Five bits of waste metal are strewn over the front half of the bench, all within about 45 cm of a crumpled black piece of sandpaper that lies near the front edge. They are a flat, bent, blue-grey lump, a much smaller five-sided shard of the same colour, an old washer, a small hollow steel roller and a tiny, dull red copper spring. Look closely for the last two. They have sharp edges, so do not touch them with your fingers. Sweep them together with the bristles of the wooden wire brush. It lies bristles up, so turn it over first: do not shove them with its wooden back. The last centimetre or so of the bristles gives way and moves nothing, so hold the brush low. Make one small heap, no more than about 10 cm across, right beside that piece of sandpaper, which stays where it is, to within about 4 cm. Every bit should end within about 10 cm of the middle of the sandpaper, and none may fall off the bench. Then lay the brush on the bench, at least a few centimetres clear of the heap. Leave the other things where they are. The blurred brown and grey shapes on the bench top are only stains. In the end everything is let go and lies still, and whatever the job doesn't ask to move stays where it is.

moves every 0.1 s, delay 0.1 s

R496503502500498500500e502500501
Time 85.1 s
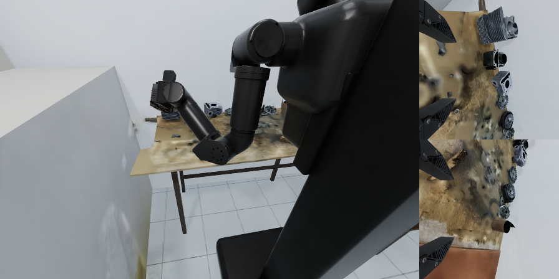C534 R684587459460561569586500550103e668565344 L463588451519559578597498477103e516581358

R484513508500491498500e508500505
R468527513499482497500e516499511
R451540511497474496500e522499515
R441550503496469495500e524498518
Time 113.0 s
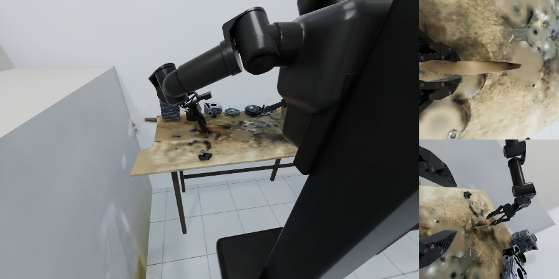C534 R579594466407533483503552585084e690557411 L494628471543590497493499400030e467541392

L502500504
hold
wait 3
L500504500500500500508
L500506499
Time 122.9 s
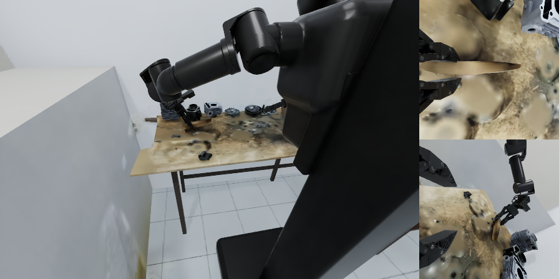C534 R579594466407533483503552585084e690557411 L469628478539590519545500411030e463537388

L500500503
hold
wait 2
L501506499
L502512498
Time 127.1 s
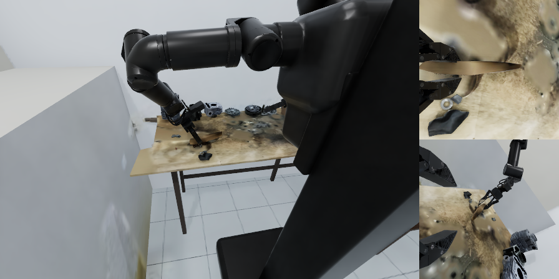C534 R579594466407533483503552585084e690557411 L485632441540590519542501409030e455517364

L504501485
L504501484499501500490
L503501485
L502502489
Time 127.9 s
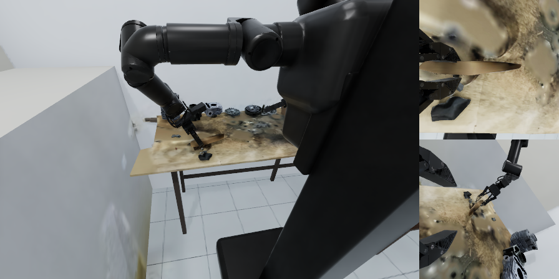C534 R579594466407533483503552585084e690557411 L487631435540590518541500409030e454513362

L497485503
L497485503
L498486502
L498491501
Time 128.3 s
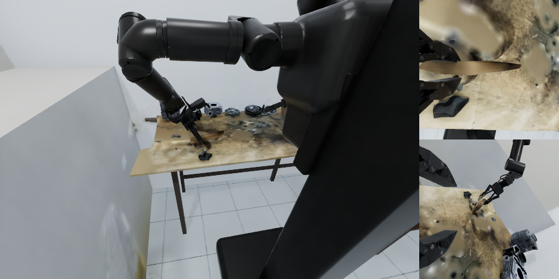C534 R579594466407533483503552585084e690557411 L486626436541590517541499409030e454509361

L498497500
hold
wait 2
L497501502e500501501
L489502509500498501490e500506502
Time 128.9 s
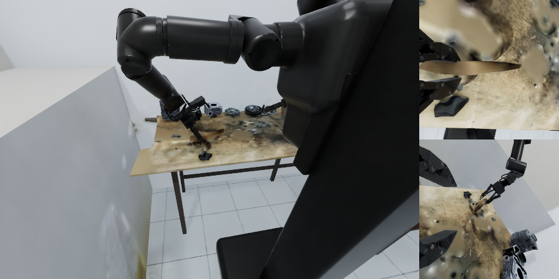C534 R579594466407533483503552585084e690557411 L486624436540590518541500409030e454508361

L479504518501496502490e500512504
L470505527502495503490e500517507
L462505535503493503490e501521510
L457505540503491503490e502524514
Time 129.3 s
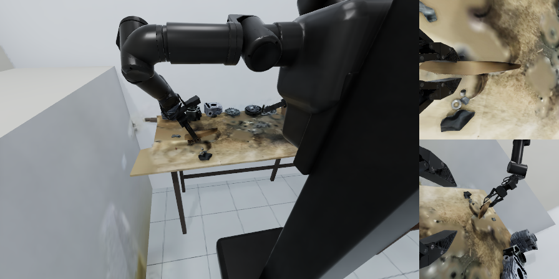C534 R579594466407533483503552585084e690557411 L476626444536591521546502411030e454513363

L453504542502490503490e503527517
L454502543502490502490e505527520
L456501542502489501490e506526523
L459500539502488500490e508524526
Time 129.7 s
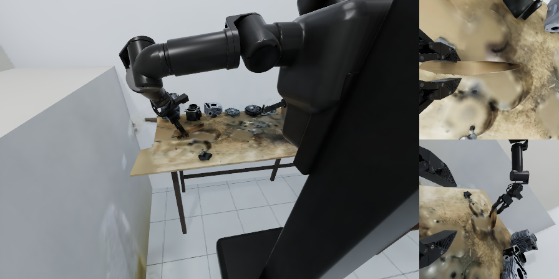C534 R579594466407533483503552585084e690557411 L456627459529592527558506418030e456523370

L464500535501488499490e509522527
L469499532501488498490e510520529
L475499529501489497490e511517529
L481499524500490496490e511514528
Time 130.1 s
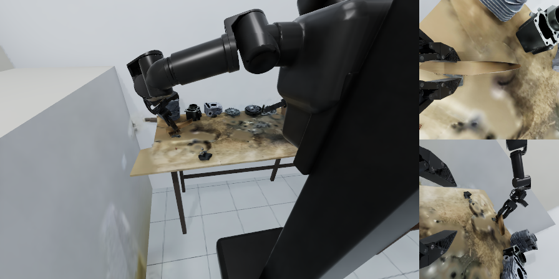C534 R579594466407533483503552585084e690557411 L442628471526591532571505429030e459531380

L487499520499492496490e511511526
L492499516499494497490e510508522
L496499512500495498490e507505515
L498499508500497498490e504502509
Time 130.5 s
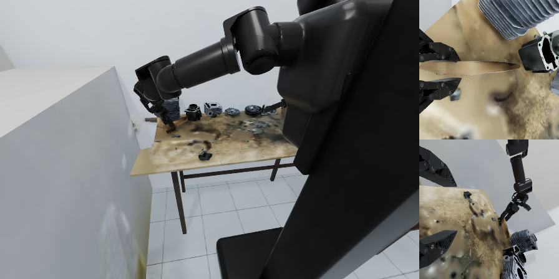C534 R579594466407533483503552585084e690557411 L436628478527590533578500437030e463535389

L499500503e502501505
L501500502
L502501501
hold
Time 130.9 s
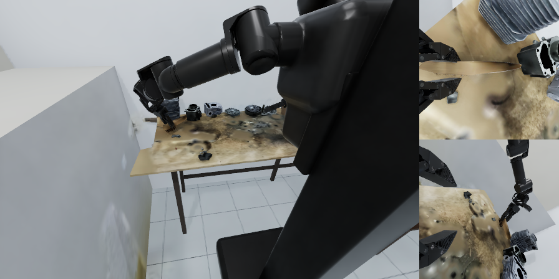C534 R579594466407533483503552585084e690557411 L436627479527590534579499439030e464536392

hold
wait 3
L501506499
L501512498
L501516498
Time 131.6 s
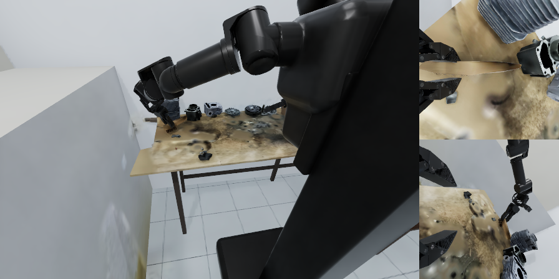C534 R579594466407533483503552585084e690557411 L436628479527590534579499439030e464536392

L501515498
L502510499
L501506498
L505503495500503500490
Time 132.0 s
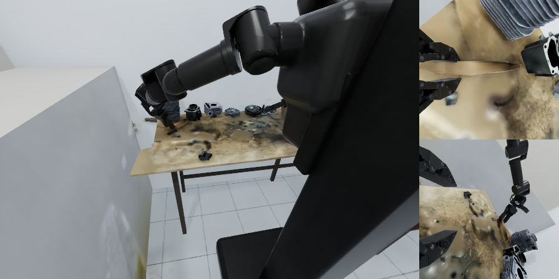C534 R579594466407533483503552585084e690557411 L437633479527590534579499438030e466539394

L509502491500506500490
L510501489500507501490
L509501487500507501490
L506501491500505500490
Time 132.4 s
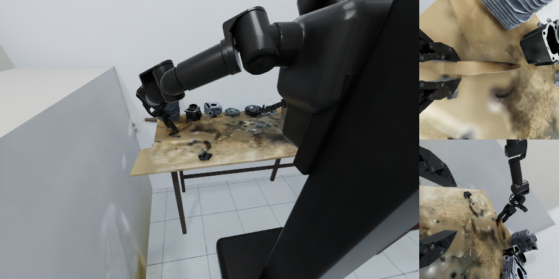C534 R579594466407533483503552585084e690557411 L441634476530590532573500432030e465538391

L504501490499503500490
L507500489500504500490
L508500487500505500490
L507501487499505500490
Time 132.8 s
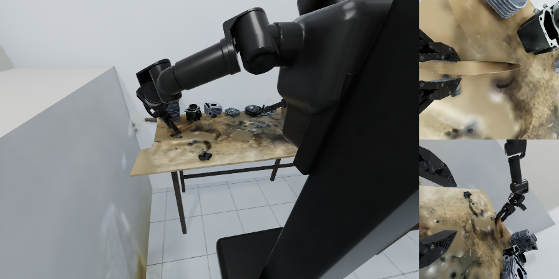C534 R579594466407533483503552585084e690557411 L444633473532590530569500427030e463537387

L508501487500505500490
L509501487500504500490
L507501485499503500490
L507501486499503500490
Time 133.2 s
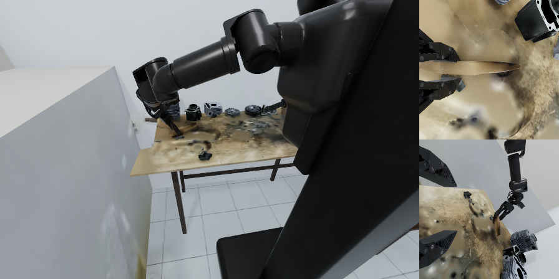C534 R579594466407533483503552585084e690557411 L448634469534590528564500423030e461535383

L506501486500503501490
L507501486
L507500484499502500490
L506501484
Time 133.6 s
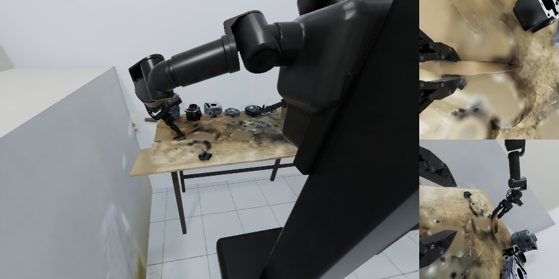C534 R579594466407533483503552585084e690557411 L451634465535590527561500421030e459533379

L505501486
L506501485
L506501484
L506501484499501500490
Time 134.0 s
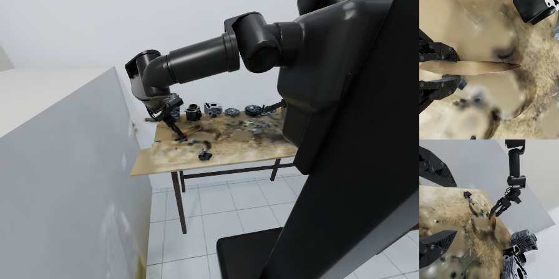C534 R579594466407533483503552585084e690557411 L455633459535590526560500420030e458529374

L506501484
L506500485500499500490
L506500485
L505501484499498501490
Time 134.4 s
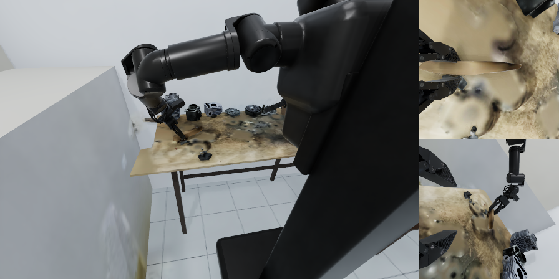C534 R579594466407533483503552585084e690557411 L458633455536590526560500420030e456526370

L506501485499497501490
L507501484499497500490
L506501483499497500490
L505501484
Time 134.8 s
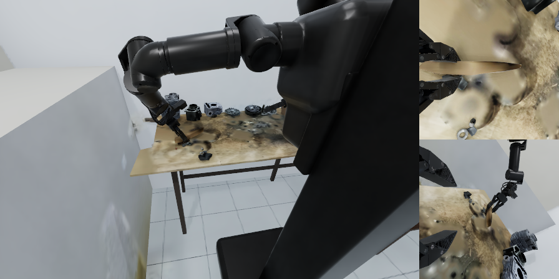C534 R579594466407533483503552585084e690557411 L461633449534590528563500422030e455521366

L505501485499496500490
L506501486500495500490
L507501484499495501490
L507501483499495500490
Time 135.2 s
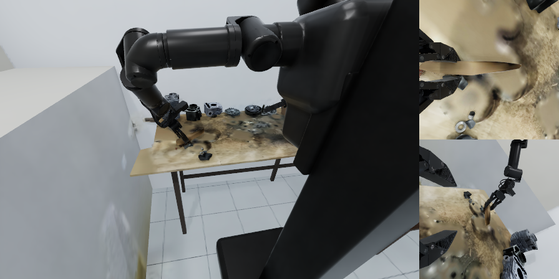C534 R579594466407533483503552585084e690557411 L464634444533590530568500426030e455516364

L508500485499494500490
L507500485499493500490
L509500485499493500490
L506501486499494501490
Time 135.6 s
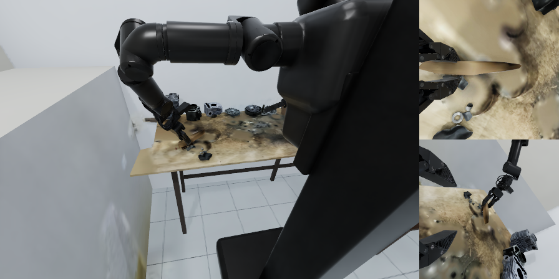C534 R579594466407533483503552585084e690557411 L467633440530590533574500433030e454511361

L507501486499493500490
L508500486499491500490
L509501485499491500490
L509500486499491500490
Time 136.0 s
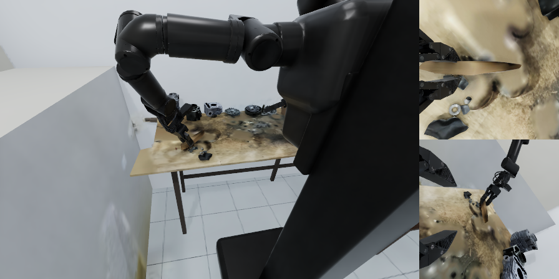C534 R579594466407533483503552585084e690557411 L470634436526590535581500441030e454508360

L509500487499491500490
L509500488500491500490
L509501489500492500490
L508501490499493500490
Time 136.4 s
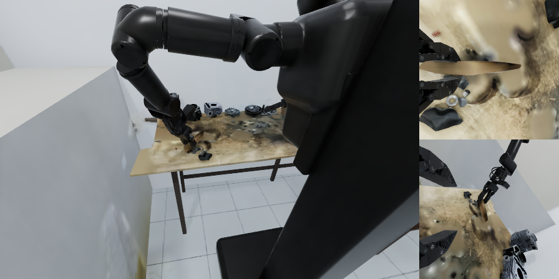C534 R579594466407533483503552585084e690557411 L474634431521590539589500454030e454504358

L505500493499495500490
L501497496
L498495499
L496490500
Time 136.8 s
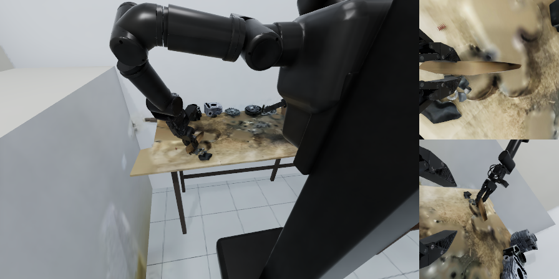C534 R579594466407533483503552585084e690557411 L476633429519590540591499459030e455503358

L496486502
L495484503
L495484503
L495484503
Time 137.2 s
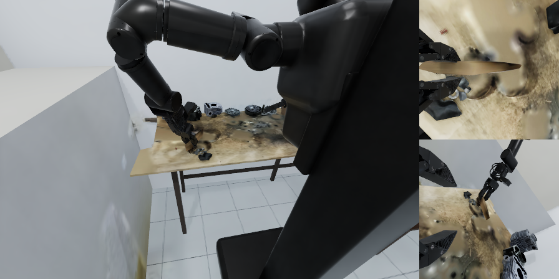C534 R579594466407533483503552585084e690557411 L475629429519590539591499459030e455499357

L496490502
L498496502
hold
hold
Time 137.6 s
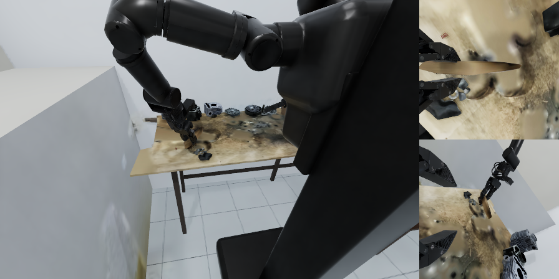C534 R579594466407533483503552585084e690557411 L474626430518590539591499459030e455496356

L499498501
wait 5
L489502503500498500490e500503499
L462505509500493501490e499510497
L434508515500487502490e499519496
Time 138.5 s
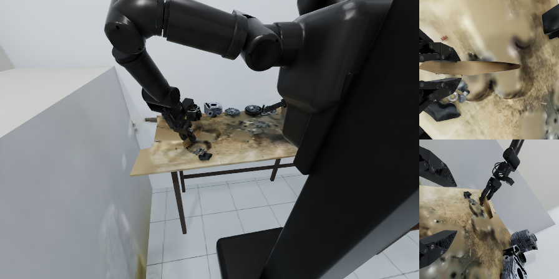C534 R579594466407533483503552585084e690557411 L470626431517590540592499461030e455497356

L422505519501484501490e498523498
L430500521502485500490e499522501
L453498517502490500490e499515503
L481498511501496500490e499508503
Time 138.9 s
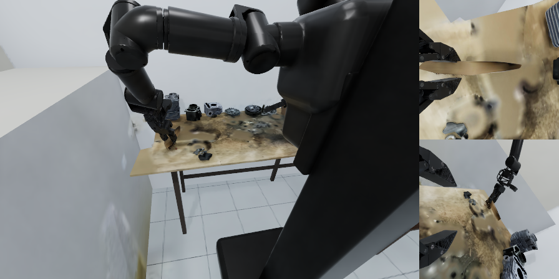C534 R579594466407533483503552585084e690557411 L443628436509590542598500480030e455504355

L497500504
hold
L501502499
L501502499
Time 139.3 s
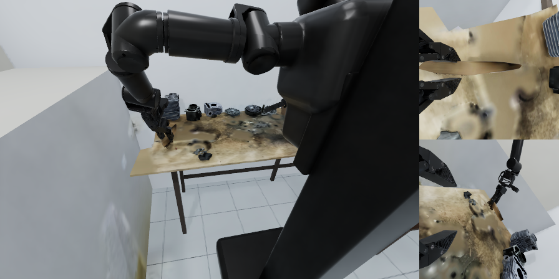C534 R579594466407533483503552585084e690557411 L440627438508590543598500482030e455506355

hold
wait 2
L501506499
L502512500500502500490
L503515500
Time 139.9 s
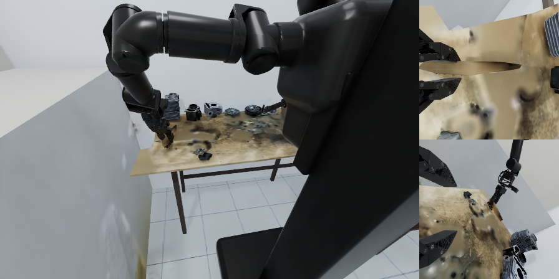C534 R579594466407533483503552585084e690557411 L440629438508590543598500481030e455506356

L503513499500502499490
L502509499
L501506499
L507503498
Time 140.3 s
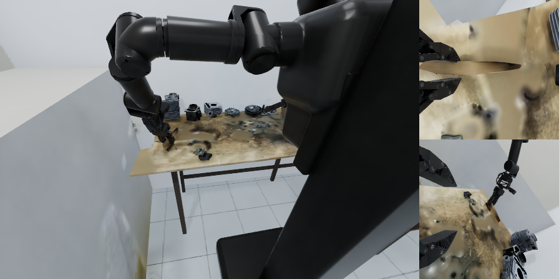C534 R579594466407533483503552585084e690557411 L441633438510590542598499479030e454509358

L512501496
L515500495
L513499495
L514499495
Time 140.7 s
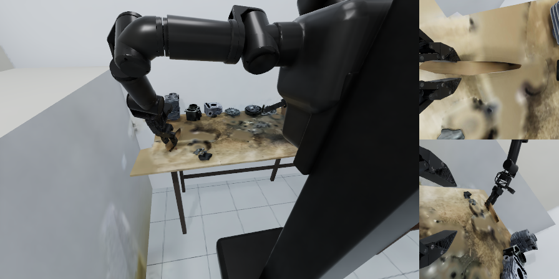C534 R579594466407533483503552585084e690557411 L446634437510590542598499479030e455509357

L514499495
L514500494
L513500495
L513500495
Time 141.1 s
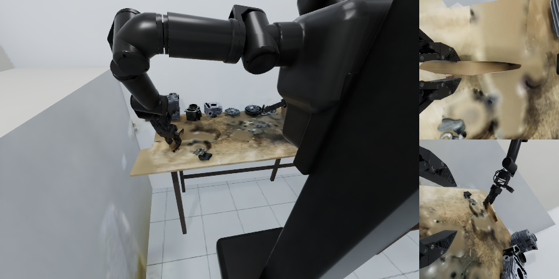C534 R579594466407533483503552585084e690557411 L451634435510590542598499479030e455507356

L514499495
L515499494
L514499495
L513500495
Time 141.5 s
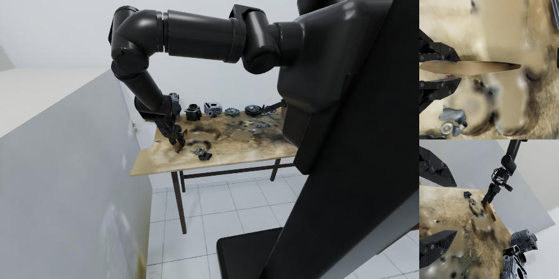C534 R579594466407533483503552585084e690557411 L456633433510590542598500479030e455506355

L513500495
L514500495500501500490
L514499495
L514499495
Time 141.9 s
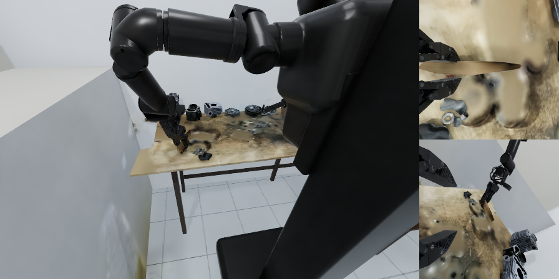C534 R579594466407533483503552585084e690557411 L463634432510590542598499478030e455505354

L514500495500501500490
L514500495
L513499495500501500490
L513499495500502500490
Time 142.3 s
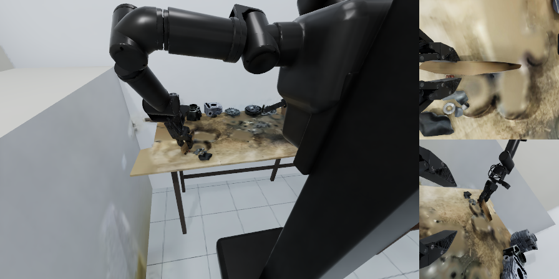C534 R579594466407533483503552585084e690557411 L467634430510590542597500477030e455505354

L514500495
L514500494
L514499494500502500490
L506497497
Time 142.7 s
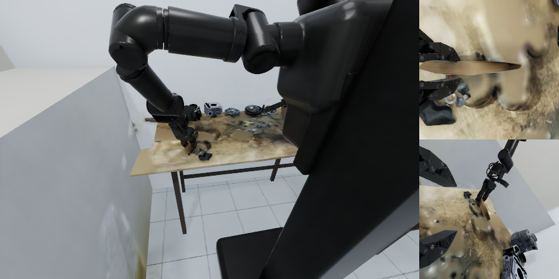C534 R579594466407533483503552585084e690557411 L474633428511590542597500475030e455505353

L499496499
L493495501
L491494504
L489494505
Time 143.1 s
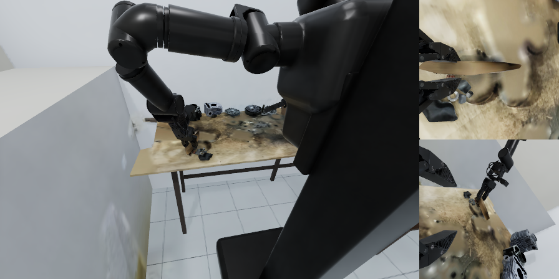C534 R579594466407533483503552585084e690557411 L474633427512590541596499473030e455504353

L490495505
L491495505
L492495504
L493491503
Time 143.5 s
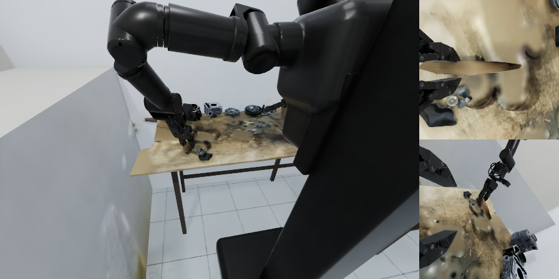C534 R579594466407533483503552585084e690557411 L471631429512590541596499473030e455503352

L493487503
L493484504
L494484504
L496490503
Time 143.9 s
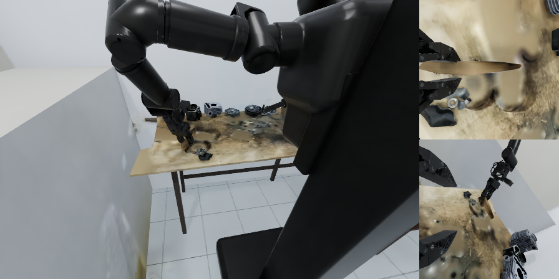C534 R579594466407533483503552585084e690557411 L469628429512590541596499474030e456501351

L498495502
L500498501
L500498501
L499498501
L499498502
hold
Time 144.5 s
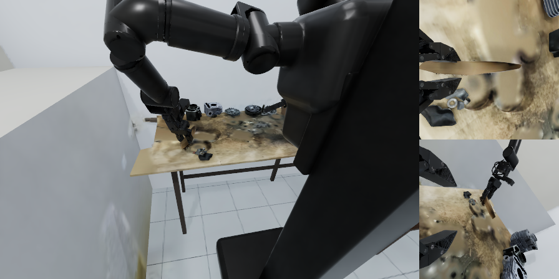C534 R579594466407533483503552585084e690557411 L468625430512590542596500474030e456499350

hold
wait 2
L495502502498501501507
L489504504495502501500
L488504508495502501500
